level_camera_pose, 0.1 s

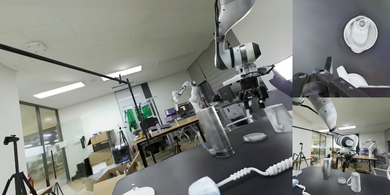R 549 119 597, -29 96 7, 10 -4 99, 89. Camera 263, 8 -21 97, 94 34 0
R637530399471596507510496599089

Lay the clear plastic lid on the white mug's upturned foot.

R630534398484599502508499600089
